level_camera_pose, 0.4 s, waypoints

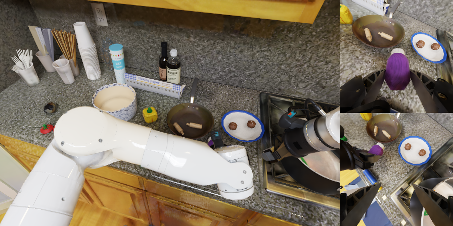R 318 522 341, -20 91 35, 86 0 51, 73. L 169 612 390, 14 75 65, 97 -24 6, 50. Camera 668, 0 72 69, 100 0 0
R579630335480591535586500551073 L542653347514575565597476506050

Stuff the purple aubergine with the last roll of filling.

R580630335479591535586500551074 L542657349512574566597477508008
